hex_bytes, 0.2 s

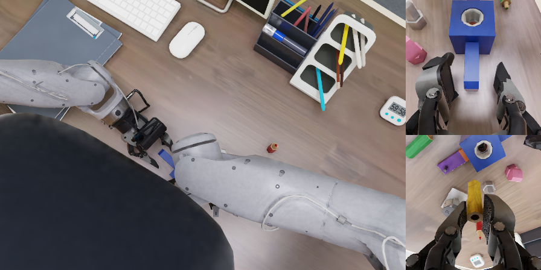R -4 817 60, -1 100 4, -30 -4 95, 19. L -100 924 112, 65 48 -59, -66 -1 -75, 45. Camera 967, 0 98 18, 100 0 0

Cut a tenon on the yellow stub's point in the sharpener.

76B7A27ED7C181C766FFF8BB7FD74E80E8057FE9EF
